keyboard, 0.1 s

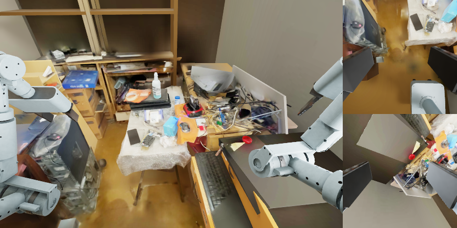R 425 287 367, 4 92 39, -75 -24 62, 88. L -415 379 497, -2 88 48, 100 2 2, 88. Base. Camera 835, 0 59 81, 100 0 0

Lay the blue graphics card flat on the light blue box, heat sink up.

B 5 0 -0.1
